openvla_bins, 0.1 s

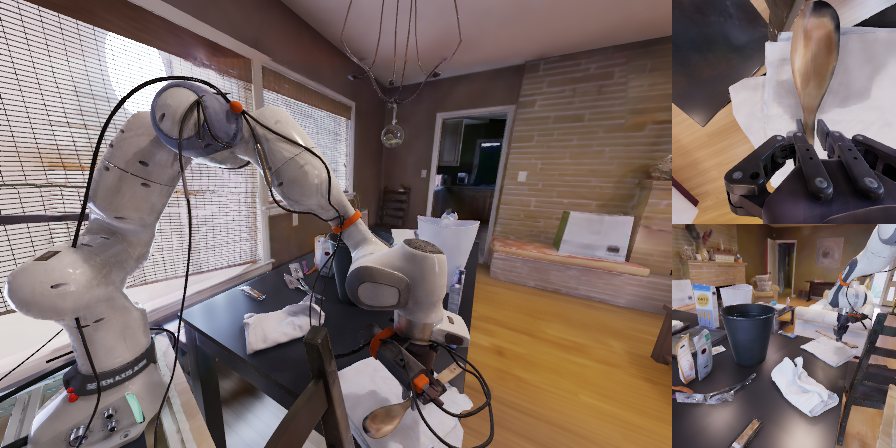R 159 371 497, 1 97 23, -52 -19 83, 22. Camera 544, 1 -97 -23

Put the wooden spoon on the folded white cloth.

128 133 129 128 128 129 1
